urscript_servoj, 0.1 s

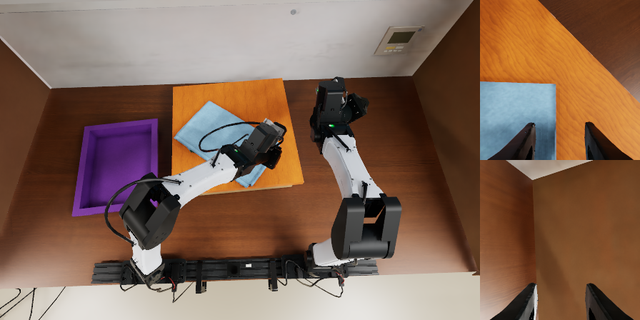R joints 0 91 69 -8 53 -47, 426 -390 278, 51 -80 -31, -10 -41 91, 34. L joints -48 112 81 -15 -3 -13, 357 -143 143, 49 -50 -71, -61 -78 14, 35. Camera -33 -29 918, 42 0 -91, -3 -100 -1
servoj([-0.0031, 1.5949, 1.1963, -0.1391, 0.9209, -0.8202]) # right
rq_move(163) # right
servoj([-0.8377, 1.9503, 1.4173, -0.2597, -0.0447, -0.2198]) # left
rq_move(161) # left

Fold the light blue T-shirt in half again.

rq_move(161) # right
servoj([-0.8304, 1.9586, 1.4042, -0.2397, -0.0379, -0.2145]) # left
rq_move(159) # left
